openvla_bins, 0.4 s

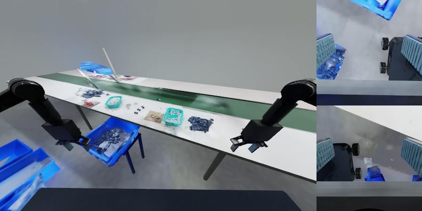R 448 244 480, 0 83 55, 100 3 -4, 84. L -427 241 486, -2 83 56, 100 2 -1, 84. Base. Camera 559, -1 -84 -54

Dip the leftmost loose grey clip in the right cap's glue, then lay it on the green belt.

128 128 128 128 128 128 255 128 128 128 128 128 128 255 142 122 122
